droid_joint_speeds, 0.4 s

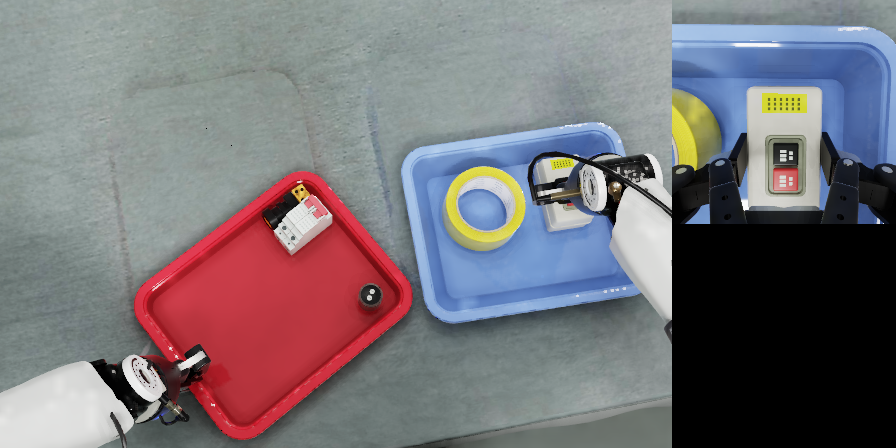R joints -38 -28 39 -55 38 11 60, 481 -339 45, 28 0 -96, -2 -100 0, 59. L joints -79 38 -136 -95 -107 -21 -3, 321 219 28, 11 -23 -97, 40 -88 26, 18. Camera 191 43 1159, 26 -5 -96, -19 -98 0

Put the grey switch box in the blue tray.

[0.00, 0.00, 0.00, 0.00, 0.00, 0.00, 0.00, 0.13, 0.00, 0.00, 0.00, 0.00, 0.00, 0.00, 0.00, 1.00]
